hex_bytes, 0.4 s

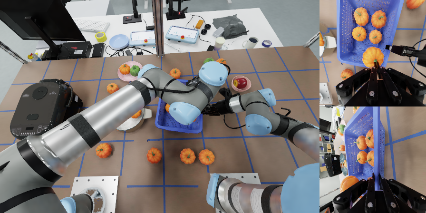R 206 701 287, -66 74 10, 74 67 -11, 14. L 136 602 238, 1 100 0, 100 -1 3, 4. Camera 806, -4 90 43, 100 5 0

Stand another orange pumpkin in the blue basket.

800800800800800800FFD8037FC910800800800FE9
